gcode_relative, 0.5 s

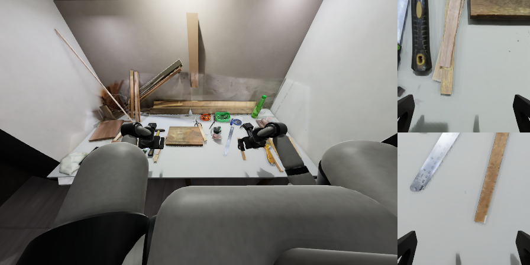R 469 -222 142, 36 8 -93, 21 -98 0, 89. L 471 321 143, 37 1 -93, 0 -100 -1, 89. Base. Camera 63 61 676, 70 0 -72, 0 -100 0

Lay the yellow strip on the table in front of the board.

M100 (base) 25.8 -3.9 0.0
